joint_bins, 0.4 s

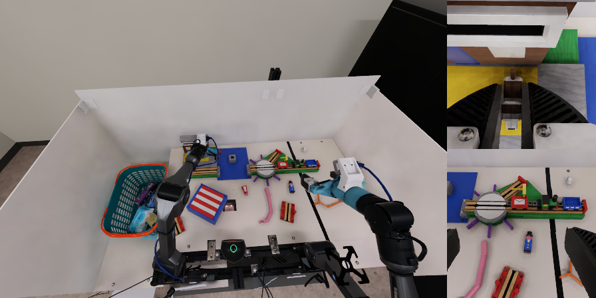R joints 0 41 -67 0 70 0, 207 -281 325, 77 2 -64, 3 -100 0, 93. L joints -19 122 -96 14 38 -25, 533 160 65, 55 -2 -84, -2 -100 1, 15. Camera -68 77 866, 62 -3 -79, -7 -100 -1

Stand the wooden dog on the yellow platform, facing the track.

128 128 128 128 128 128 255 128 127 127 130 128 129 76
